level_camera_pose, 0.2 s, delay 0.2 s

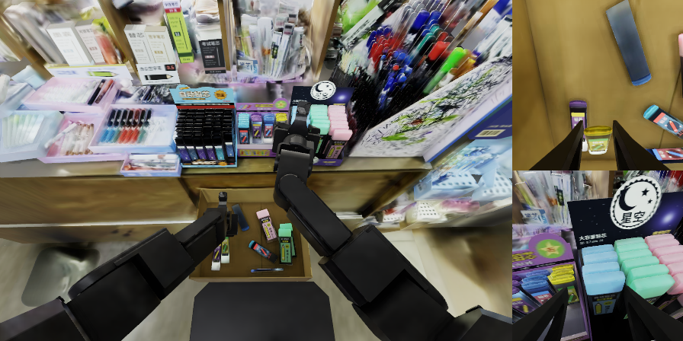R 107 457 399, 19 35 92, 98 1 -21, 57. L -109 791 220, 0 100 8, 100 0 1, 29. Base. Camera 882, 0 86 50, 100 0 0
R527614350519535592598501479057 L473698305500600508600500501029 B500500500

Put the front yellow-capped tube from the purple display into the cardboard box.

R527615350519536592598502479057 L472702305500600507600500501024
